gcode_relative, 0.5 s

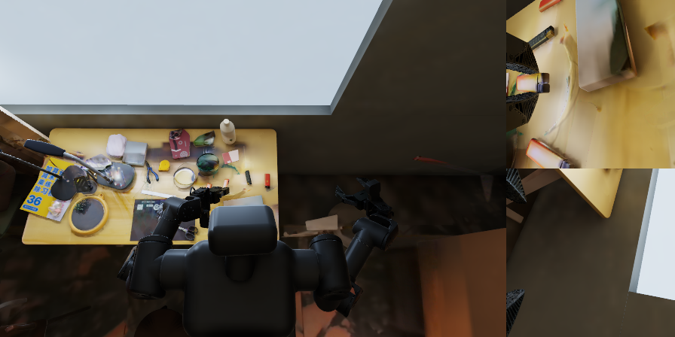R 372 -444 174, 75 31 -59, 38 -92 -1, 95. L 368 102 49, 46 -35 -82, 15 94 -31, 22. Camera 7 -22 1380, 33 -1 -94, 0 -100 1

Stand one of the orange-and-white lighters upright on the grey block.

T2 G91 G1 X0.1 Y7.1 Z32.8 A-15.6 B12.3 C4.5 S8.9
